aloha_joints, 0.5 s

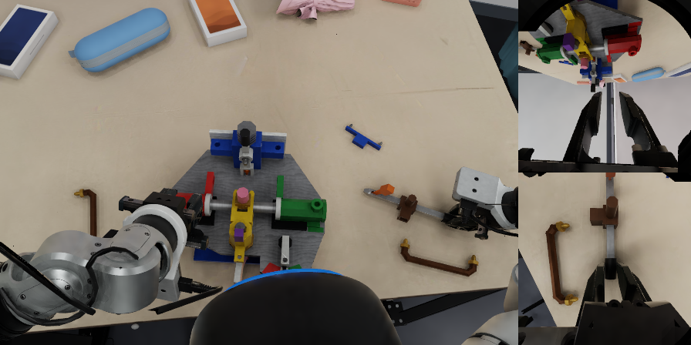R joints -49 -68 70 71 48 -26 77, 266 -334 17, 24 43 -87, 88 -47 1, 17. L joints -81 79 -42 -44 26 -33 -75, 262 88 219, 70 -22 -68, 31 95 1, 26. Camera 37 23 696, 46 -5 -89, -11 -99 0
[-1.410, 1.381, -0.732, -0.769, 0.449, -0.569, -1.304, 0.32, -0.855, -1.180, 1.226, 1.244, 0.837, -0.450, 1.349, 0.21]

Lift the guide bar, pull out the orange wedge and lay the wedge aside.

[-1.365, 1.426, -0.781, -0.858, 0.588, -0.388, -1.310, 0.31, -0.855, -1.181, 1.227, 1.242, 0.837, -0.450, 1.348, 0.00]
